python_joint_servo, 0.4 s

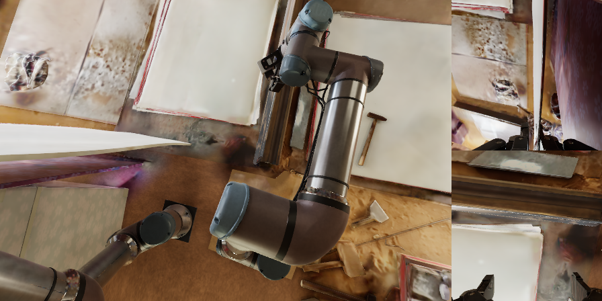R joints 85 -69 75 -93 -76 -102, 642 -80 388, -3 25 -97, -99 -11 0, 88. L joints 128 -103 50 -72 -69 -52, 149 627 881, 21 62 -76, -96 -3 -29, 10. Camera 213 -87 1136, 16 15 -98, 23 -97 -11
right.servo_j([1.477, -1.205, 1.317, -1.624, -1.325, -1.774])
right.gripper.move(0.088)
left.servo_j([2.240, -1.793, 0.865, -1.263, -1.212, -0.907])
left.gripper.move(0.010)

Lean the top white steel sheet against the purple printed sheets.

left.servo_j([2.261, -1.818, 0.851, -1.213, -1.195, -0.910])
left.gripper.move(0.000)
